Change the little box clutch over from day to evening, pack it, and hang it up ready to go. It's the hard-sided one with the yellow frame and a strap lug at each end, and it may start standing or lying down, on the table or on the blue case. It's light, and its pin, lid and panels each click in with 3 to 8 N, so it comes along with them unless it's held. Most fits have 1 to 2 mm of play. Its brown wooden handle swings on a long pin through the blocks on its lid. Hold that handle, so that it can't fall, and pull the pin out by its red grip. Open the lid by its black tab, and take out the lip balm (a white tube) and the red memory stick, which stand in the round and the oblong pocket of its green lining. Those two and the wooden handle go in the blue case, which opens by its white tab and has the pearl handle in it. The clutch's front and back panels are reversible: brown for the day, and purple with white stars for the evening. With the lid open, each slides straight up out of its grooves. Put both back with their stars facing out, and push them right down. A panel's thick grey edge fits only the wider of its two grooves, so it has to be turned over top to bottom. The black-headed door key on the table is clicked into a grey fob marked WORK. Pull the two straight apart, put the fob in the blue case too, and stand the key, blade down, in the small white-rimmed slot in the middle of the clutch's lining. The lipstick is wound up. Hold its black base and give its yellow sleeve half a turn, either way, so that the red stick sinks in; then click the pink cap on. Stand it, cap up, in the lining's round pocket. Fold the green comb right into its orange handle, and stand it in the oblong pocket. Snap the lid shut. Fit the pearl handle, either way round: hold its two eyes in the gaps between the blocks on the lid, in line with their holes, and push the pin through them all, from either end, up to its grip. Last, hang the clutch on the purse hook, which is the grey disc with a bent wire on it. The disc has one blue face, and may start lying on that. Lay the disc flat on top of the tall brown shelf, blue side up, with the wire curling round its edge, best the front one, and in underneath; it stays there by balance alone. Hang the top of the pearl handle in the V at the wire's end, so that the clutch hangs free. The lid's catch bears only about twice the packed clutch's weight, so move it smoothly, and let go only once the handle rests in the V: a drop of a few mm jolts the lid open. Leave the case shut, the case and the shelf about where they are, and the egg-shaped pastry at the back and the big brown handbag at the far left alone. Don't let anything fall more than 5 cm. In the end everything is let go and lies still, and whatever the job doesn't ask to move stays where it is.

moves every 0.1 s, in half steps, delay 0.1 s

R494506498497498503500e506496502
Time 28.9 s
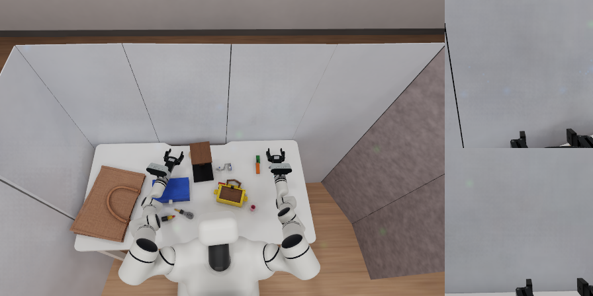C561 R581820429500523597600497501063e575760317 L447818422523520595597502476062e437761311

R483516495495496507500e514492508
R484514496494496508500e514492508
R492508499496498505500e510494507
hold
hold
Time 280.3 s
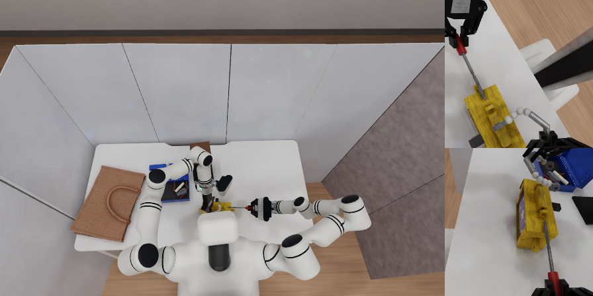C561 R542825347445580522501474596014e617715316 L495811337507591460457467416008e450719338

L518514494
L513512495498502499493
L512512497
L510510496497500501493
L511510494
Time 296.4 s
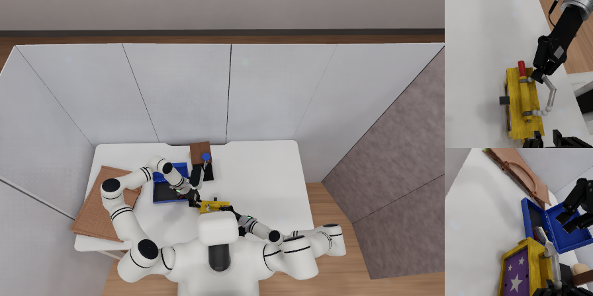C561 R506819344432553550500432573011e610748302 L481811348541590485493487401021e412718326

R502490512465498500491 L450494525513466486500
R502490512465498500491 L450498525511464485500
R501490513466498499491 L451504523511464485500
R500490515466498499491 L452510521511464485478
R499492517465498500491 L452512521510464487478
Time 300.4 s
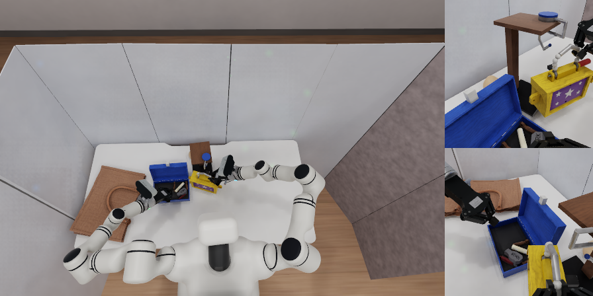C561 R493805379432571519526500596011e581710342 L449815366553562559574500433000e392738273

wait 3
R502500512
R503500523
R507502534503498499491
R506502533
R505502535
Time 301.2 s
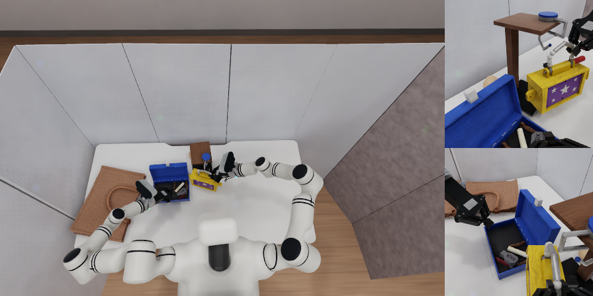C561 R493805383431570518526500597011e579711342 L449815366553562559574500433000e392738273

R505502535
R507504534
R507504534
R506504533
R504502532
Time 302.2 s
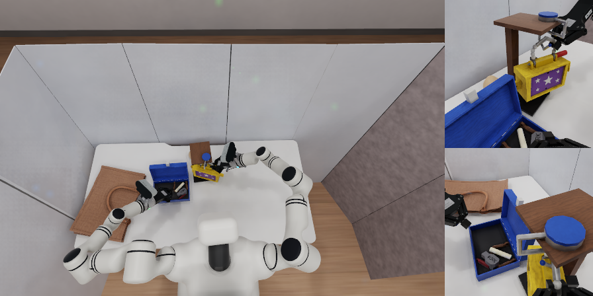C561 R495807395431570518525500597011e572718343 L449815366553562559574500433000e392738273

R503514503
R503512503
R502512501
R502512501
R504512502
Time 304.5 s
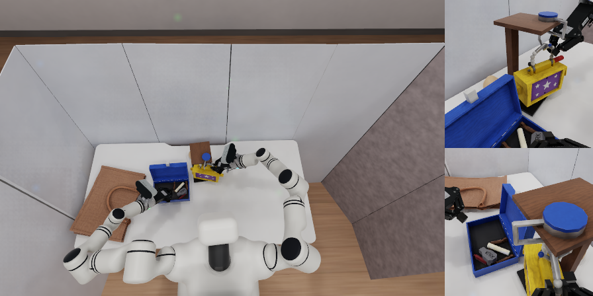C561 R495811396431571518525499597014e570722342 L449815366553562559574500433000e392738273

hold
hold
R500500500500500500513
R500500500500500500513
R500500500500500500509
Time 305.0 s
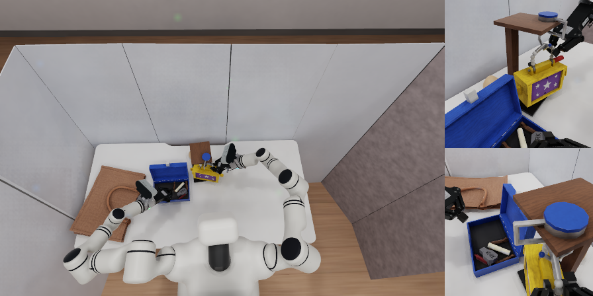C561 R495811396431571518525500597020e570722342 L449815366553562559574500433000e392738273

hold
hold
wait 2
R510490498
R519480495
R533468499
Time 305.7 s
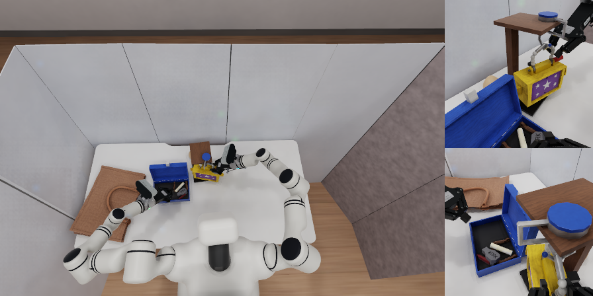C561 R495810395431570517524500597026e572720342 L449815366553562559574500433000e392738273

R541460500
R556446496503502499515
R569434492503502499515
R548456501502502501509
R522484509
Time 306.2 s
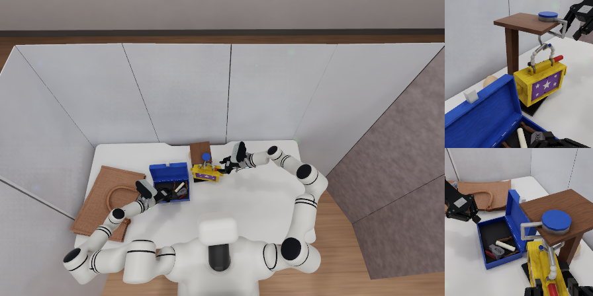C561 R506799392431570517524500597039e583709341 L449815366553562559574500433000e392738273

R506500502
hold
hold
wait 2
L491484527504486502500
L484470552508474501500
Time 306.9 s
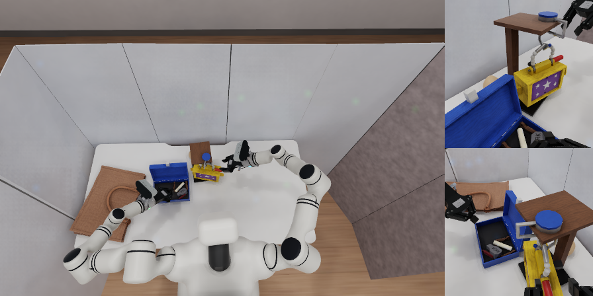C561 R508798393431570518525500597040e585708341 L448815367551562560576500435000e392736275

L490466550509480504500
L489468547505482504500
L484462558502480505500
L485460555502484505500
L488462560498486506500
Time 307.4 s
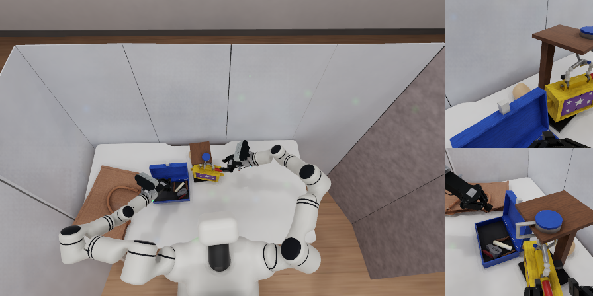C561 R508798393431570518525500597040e585708341 L444808379536561571588503453000e389723290

L487470562488484503500
L493470553492490503500
L491474561490492504500
L482490562476488505500
L493478558485492505500
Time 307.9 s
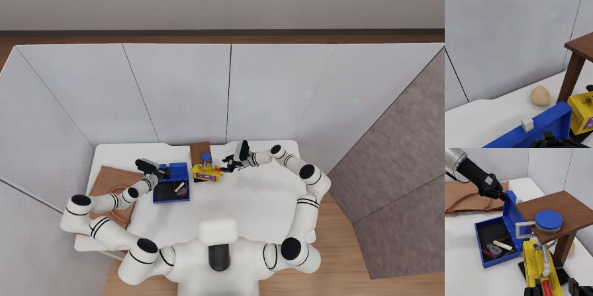C561 R508798393431570518525500597040e585708341 L440805391525571566593500464000e396707310

L504480562494498504500
L496506559490498502500
L496504555
L504520532
L502548516
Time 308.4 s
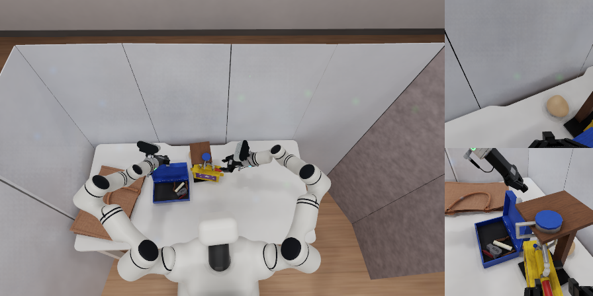C561 R508798393431570518525500597040e585708341 L438804406521576562595501468000e407700322

L504540476
L508522440
L508506425
L506500420
L504498439
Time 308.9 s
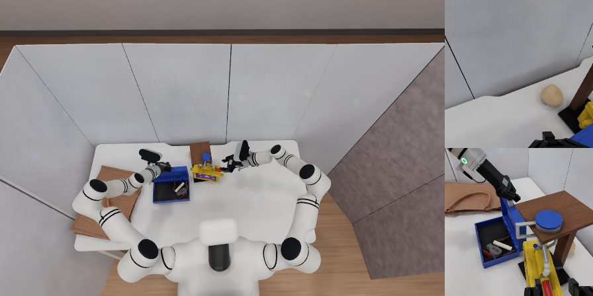C561 R508798393431570518525500597040e585708341 L440809397521576562595500467000e404704320

L502502444
L503506436
L504510441
L504518445
L504524441
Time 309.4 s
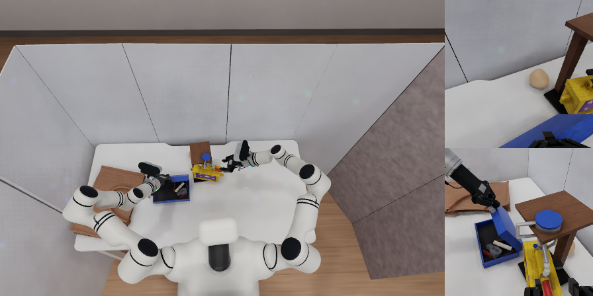C561 R508798393431570518525500597040e585708341 L441810383521576561594500467000e399704314

L504526445
L505534448
L505540448
L507540449
L506544459
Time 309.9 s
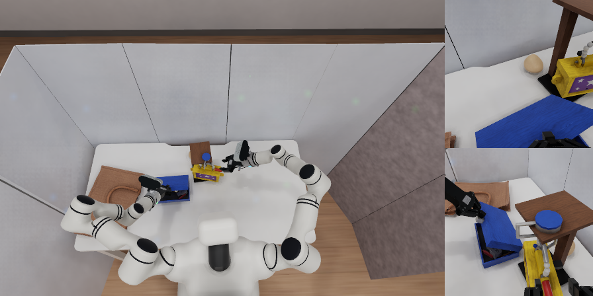C561 R508798393431570518525500597040e585708341 L442818370521576562595501467000e395712309

L503546467
L503546467
L500528478
L501524487
L499526491
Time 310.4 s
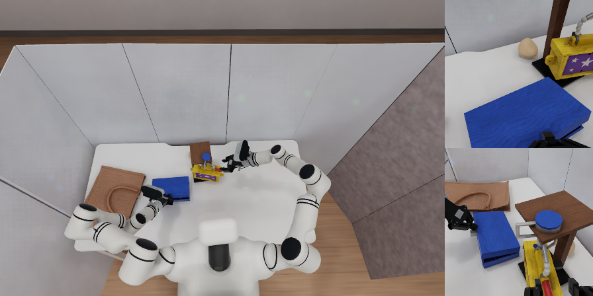C561 R508798393431570518525500597040e585708341 L443827363521576561594500467000e394721305

L500526489
L500520489
L501512494
L500510496
L499512497
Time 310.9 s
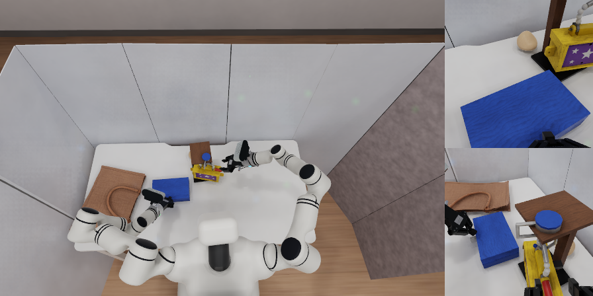C561 R508798393431570518525500597040e585708341 L443832361521576561594500467000e394726304

L500516496
L501516494
L501512494
L500506496
hold
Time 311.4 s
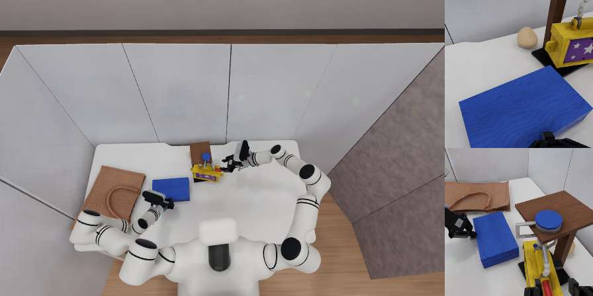C561 R508798393431570518525500597040e585708341 L443834361521576561595500467000e394727303

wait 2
L494462493
L488426488
L468410482500500500540
L455414472499500502540
L467452480499498502531
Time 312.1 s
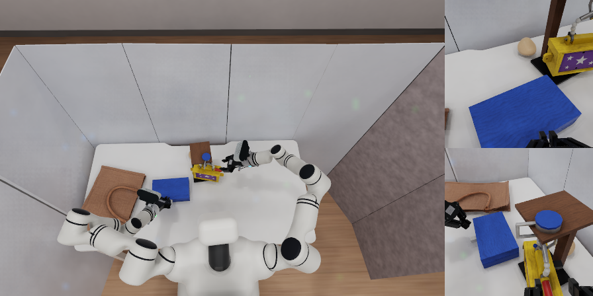C561 R508798393431570518525500597040e585708341 L440821357522576561594499467019e391717300

L488486493500498500511
hold
hold
hold
hold
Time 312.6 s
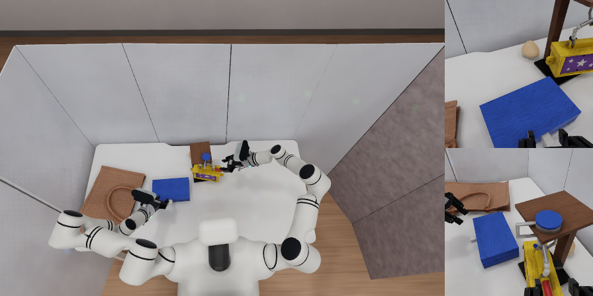C561 R508798393431570518525500597040e585708341 L437817355521577561595499468039e389711297

hold
hold
hold
hold
hold
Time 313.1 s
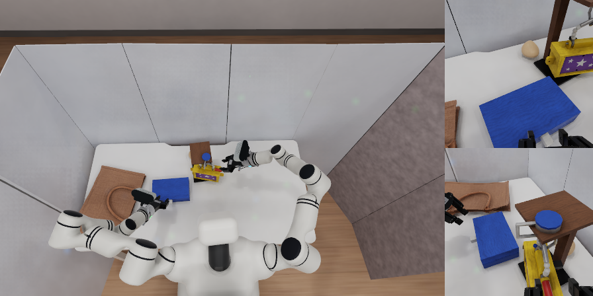C561 R508798393431570518525500597040e585708341 L437817355521577561595499468039e389711297

hold
hold
hold
hold
hold
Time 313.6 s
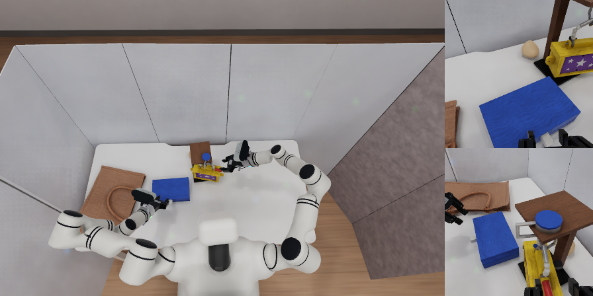C561 R508798393431570518525500597040e585708341 L437817355521577561595499468039e389711297

done
